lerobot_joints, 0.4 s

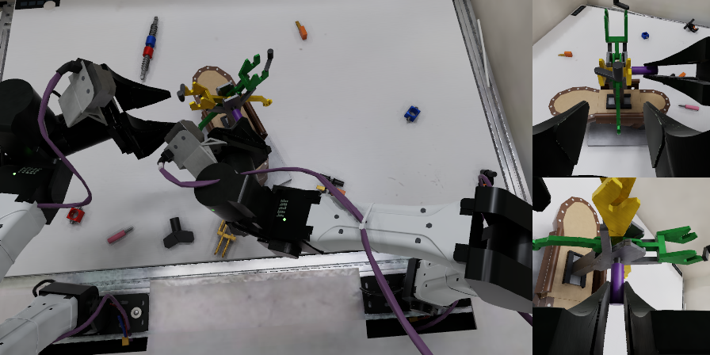R joints 69 89 54 15 57 -29, 277 3 207, 96 19 -19, 27 -66 70, 14. L joints -10 66 40 19 58 5, 291 109 252, 37 -93 -6, -93 -37 0, 59. Camera -30 -28 804, 33 -1 -94, -7 -100 -1
{"right_j1.pos": 69.3, "right_j2.pos": 89.4, "right_j3.pos": 54.5, "right_j4.pos": 14.9, "right_j5.pos": 56.5, "right_j6.pos": -28.6, "right_grip.pos": 16, "left_j1.pos": -9.7, "left_j2.pos": 66.1, "left_j3.pos": 40.1, "left_j4.pos": 19.3, "left_j5.pos": 57.9, "left_j6.pos": 5.5, "left_grip.pos": 69}

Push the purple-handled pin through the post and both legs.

{"right_j1.pos": 69.1, "right_j2.pos": 90.1, "right_j3.pos": 55.4, "right_j4.pos": 15.0, "right_j5.pos": 56.0, "right_j6.pos": -28.9, "right_grip.pos": 0, "left_j1.pos": -9.7, "left_j2.pos": 66.1, "left_j3.pos": 40.1, "left_j4.pos": 19.3, "left_j5.pos": 57.9, "left_j6.pos": 5.5, "left_grip.pos": 69}
